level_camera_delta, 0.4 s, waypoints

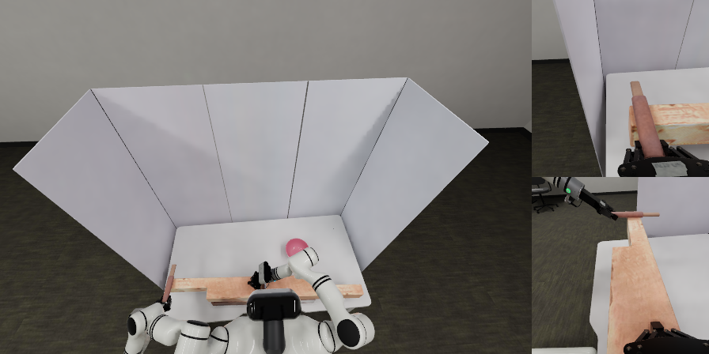R -78 1264 355, -72 70 -2, -3 0 100, 0. L -506 1262 276, -2 60 80, 100 -1 3, 30. Camera 1421, 0 75 66, 100 -1 0

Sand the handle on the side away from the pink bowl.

R503503500500500499500 L523499500499500500470
